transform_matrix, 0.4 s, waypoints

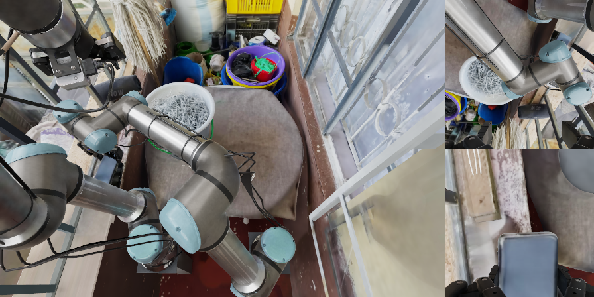R 315 418 230, 1 0 -100, -13 -99 0, 71. L 275 237 718, 47 16 -87, -34 94 0, 87. Camera -135 -47 1064, 52 1 -86, 1 -100 -1
right matrix: 0.991 -0.132 0.005 0.315 -0.132 -0.991 0.000 0.418 0.005 0.000 -1.000 0.230; gripper: 0.071
left matrix: -0.817 -0.337 0.468 0.275 -0.295 0.941 0.163 0.237 -0.495 -0.005 -0.869 0.718; gripper: 0.087

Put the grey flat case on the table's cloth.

right matrix: 0.726 -0.688 0.001 0.302 -0.688 -0.726 -0.003 0.260 0.003 0.001 -1.000 0.235; gripper: 0.031
